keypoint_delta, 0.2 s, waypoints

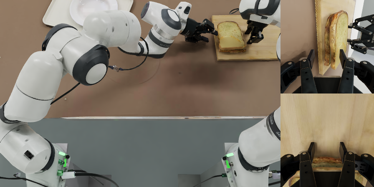R 480 1041 726, -5 100 -1, 2 -1 -100, 50. L 307 1022 718, 86 50 -1, 50 -86 1, 55. Camera 1063, -1 92 40, 100 1 0

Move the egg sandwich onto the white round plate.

R493502499501499509500501500 L524510507498500503504493504
